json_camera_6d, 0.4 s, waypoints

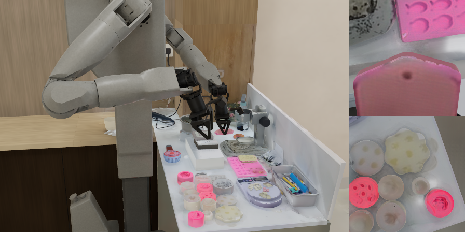R 126 57 1509, 41 88 24, -19 34 -92, 89. L 241 70 2015, 15 93 33, -1 34 -94, 54. Base. Camera 918, 0 -94 -34
{"right": {"position": [0.126, 0.057, 1.509], "rotation": [0.893, -0.329, -0.307, -0.192, 0.340, -0.921], "gripper": 0.089}, "left": {"position": [0.241, 0.070, 2.015], "rotation": [0.988, -0.140, -0.059, -0.009, 0.338, -0.941], "gripper": 0.054}, "base": [0.000, 0.000, 0.000]}

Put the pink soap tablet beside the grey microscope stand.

{"right": {"position": [0.126, 0.057, 1.509], "rotation": [0.893, -0.329, -0.307, -0.192, 0.340, -0.921], "gripper": 0.089}, "left": {"position": [0.200, 0.002, 2.150], "rotation": [0.987, -0.125, -0.103, -0.056, 0.334, -0.941], "gripper": 0.048}, "base": [0.000, 0.000, 0.001]}
